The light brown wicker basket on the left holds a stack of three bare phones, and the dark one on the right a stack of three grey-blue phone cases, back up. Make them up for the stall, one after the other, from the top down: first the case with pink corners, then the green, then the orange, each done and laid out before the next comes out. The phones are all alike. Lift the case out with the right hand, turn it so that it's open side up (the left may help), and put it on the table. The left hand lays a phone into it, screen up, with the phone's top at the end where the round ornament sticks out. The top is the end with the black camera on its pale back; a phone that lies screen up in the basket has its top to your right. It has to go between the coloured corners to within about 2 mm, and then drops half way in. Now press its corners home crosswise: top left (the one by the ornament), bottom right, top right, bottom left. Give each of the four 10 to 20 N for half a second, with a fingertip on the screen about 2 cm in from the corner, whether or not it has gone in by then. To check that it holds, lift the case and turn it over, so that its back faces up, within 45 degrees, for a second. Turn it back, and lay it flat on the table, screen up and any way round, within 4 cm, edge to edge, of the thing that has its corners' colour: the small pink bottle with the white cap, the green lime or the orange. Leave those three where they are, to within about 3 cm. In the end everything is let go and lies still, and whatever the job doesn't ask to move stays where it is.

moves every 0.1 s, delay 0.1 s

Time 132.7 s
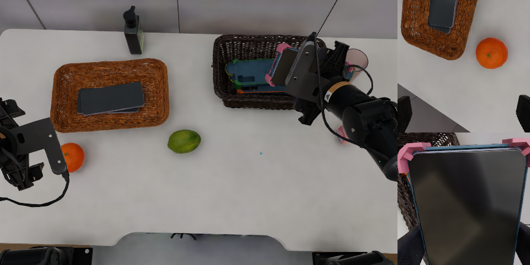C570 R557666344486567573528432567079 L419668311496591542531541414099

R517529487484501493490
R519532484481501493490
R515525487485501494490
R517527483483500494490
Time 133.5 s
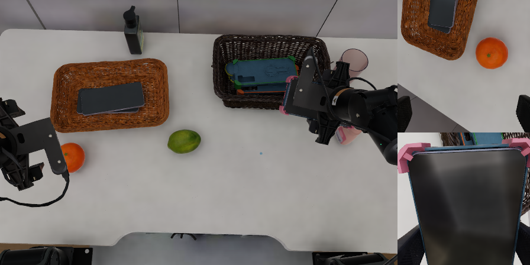C570 R567681333496589546521456587079 L419668311496591542531541414099

R520526467475499494490
R520526462473499495490
R519525461473499496490
R519523461474499496490
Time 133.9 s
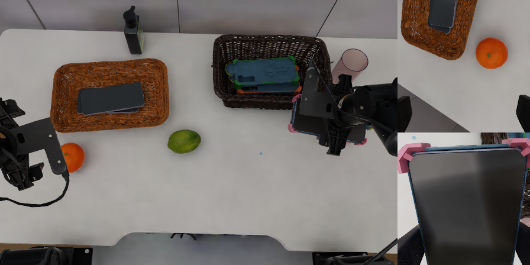C570 R573687323500597523519478596079 L419668311496591542531541414099

R515529468477499497490
R512534475481499498490
R508541485487499499490
R505547489490499499490
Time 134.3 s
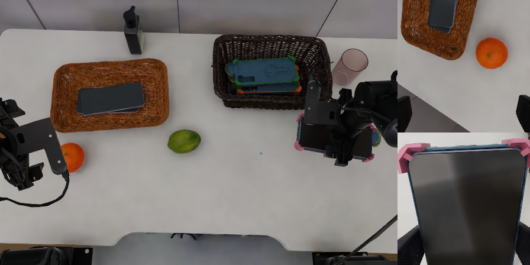C570 R576695317501600505518495598079 L419668311496591542531541414099

R503543492493500499490
R503543492495500499490
R504543491496500499490
R504542489496500500490
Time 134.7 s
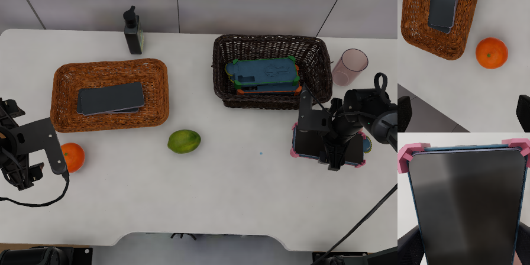C570 R576707318501600503517497598079 L419668311496591542531541414099

R503530489496500500490
R503525488496500499490
R502523487496500499490
R502524486495500499490
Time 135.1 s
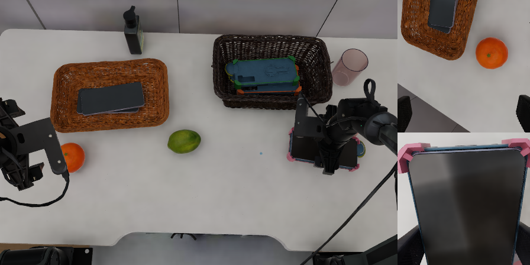C570 R576715318501600503517496598079 L419668311496591542531541414099

R503523486495500500490
R503520486495500500490
R502517486495500500490
R502516485495500500490
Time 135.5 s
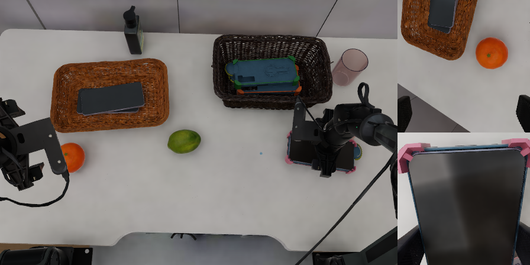C570 R576719317501600503517496598079 L419668311496591542531541414099

R502516485495500500490
R502517484495500500490
R502515484495500499490
R502511485495500499490
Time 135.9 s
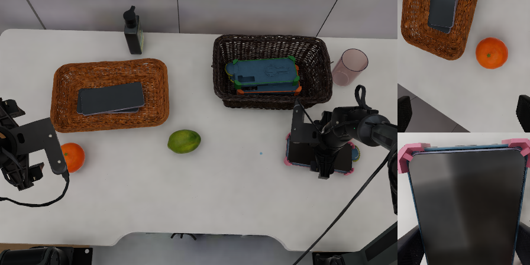C570 R576722317501600504517496598079 L419668311496591542531541414099

R502509485495500499490
R503508485495501500490
R503508485495501500490
R502508485494500500490
